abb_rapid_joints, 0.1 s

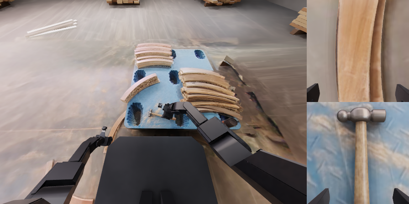R joints -18 15 33 -66 -3 50 35, 484 -63 215, 12 49 -86, 97 -25 0, 64. L joints -9 -24 1 49 12 -21 -29, 304 406 68, 21 -3 -98, -13 -99 0, 77. Torso joints 280. Base. Camera 216 21 865, 50 -1 -87, 0 -100 1
T_ROB_R: MoveAbsJ [-17.8,14.9,33.0,-65.6,-3.4,50.1,35.2], vmax, fine, tool0;
T_ROB_R: g_MoveTo 63.9;
T_ROB_L: MoveAbsJ [-8.9,-23.7,0.5,49.0,12.4,-20.5,-28.6], vmax, fine, tool0;
T_ROB_L: g_MoveTo 76.7;
Set_torso [280.0];
Set_base [0.0,0.0,0.0];

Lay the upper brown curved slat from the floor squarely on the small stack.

T_ROB_R: g_MoveTo 65.2;
T_ROB_L: g_MoveTo 76.5;
Set_base [-0.3,0.0,0.0];
